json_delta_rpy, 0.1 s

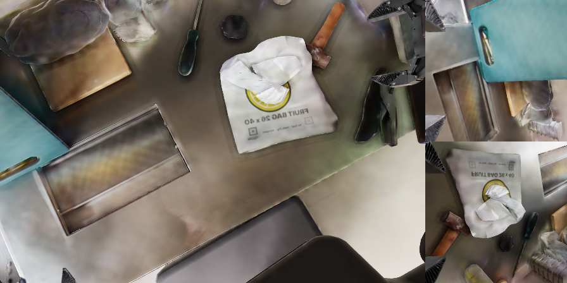R 349 -397 151, 37 53 -76, 90 -40 16, 108. L 262 327 169, 77 -23 -60, -29 -96 0, 108. Camera 202 11 944, 15 -8 -99, -46 -89 0

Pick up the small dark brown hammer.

{"right": {"position": {"x": 3.5, "y": 2.0, "z": -2.7}, "rotation": {"roll": -1.0, "pitch": 0.6, "yaw": 2.8}}}
